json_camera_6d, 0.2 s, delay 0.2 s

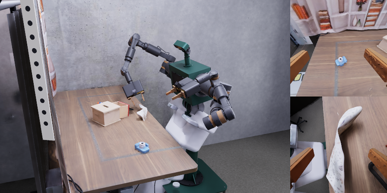R -48 38 1985, 40 89 -22, -92 40 -3, 72. L 142 -5 1463, -88 45 -16, -33 -32 89, 72. Camera 817, 0 -94 -34
{"right": {"position": [-0.048, 0.038, 1.985], "rotation": [-0.056, -0.211, -0.976, -0.916, 0.399, -0.034], "gripper": 0.072}, "left": {"position": [0.142, -0.005, 1.463], "rotation": [-0.352, -0.834, -0.426, -0.330, -0.315, 0.890], "gripper": 0.072}}

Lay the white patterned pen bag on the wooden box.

{"right": {"position": [-0.045, 0.045, 1.987], "rotation": [-0.043, -0.202, -0.979, -0.904, 0.424, -0.048], "gripper": 0.072}, "left": {"position": [0.142, -0.003, 1.462], "rotation": [-0.351, -0.834, -0.426, -0.331, -0.315, 0.889], "gripper": 0.072}}
